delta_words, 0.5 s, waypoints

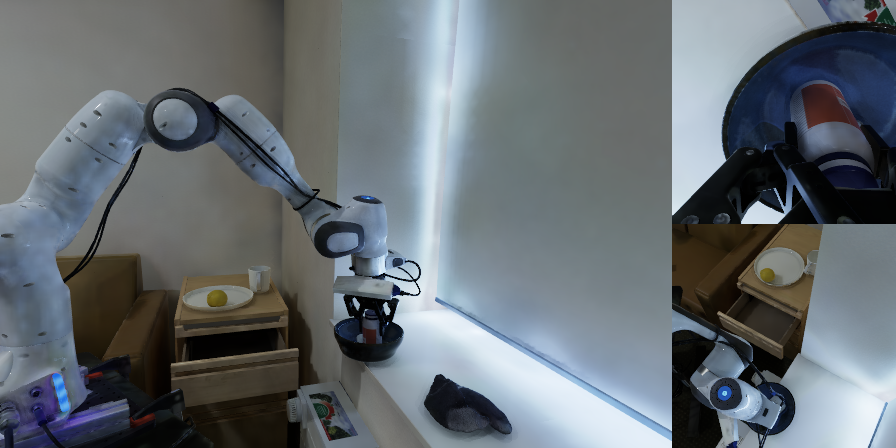R 97 406 944, 6 98 17, -92 -1 39, 49. Camera 715, 0 14 99, 100 -1 0

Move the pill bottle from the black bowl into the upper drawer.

R left 7 up 88 near 1 close 40
